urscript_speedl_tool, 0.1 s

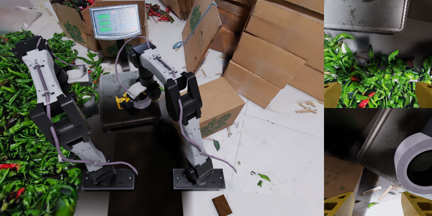R -59 709 525, 3 100 -6, -68 6 73, 48. L -346 604 469, 10 98 18, 26 15 -95, 77. Camera 934, 0 84 54, 100 0 0

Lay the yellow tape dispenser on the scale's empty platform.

speedl(in_tool([0.002, -0.003, -0.005, -0.04, 0.01, 0.00]), a=5) # right
rq_move(125) # right
speedl(in_tool([0.000, 0.000, 0.000, 0.00, 0.00, 0.00]), a=5) # left
rq_move(49) # left
